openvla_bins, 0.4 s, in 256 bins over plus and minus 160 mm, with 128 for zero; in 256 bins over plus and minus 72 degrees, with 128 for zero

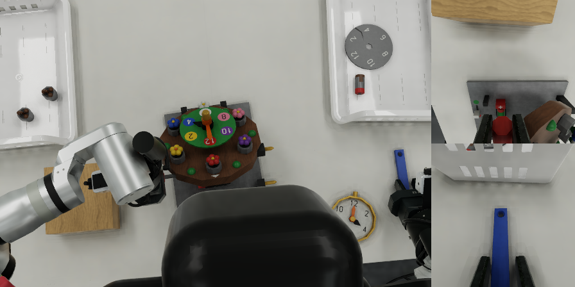R 445 98 1168, -6 -63 77, 100 -8 2, 27. L -126 72 1034, 10 18 98, -15 -97 19, 20. Camera 1181, 0 -19 -98

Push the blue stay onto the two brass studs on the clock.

128 128 128 129 128 128 0 128 128 128 128 128 128 0
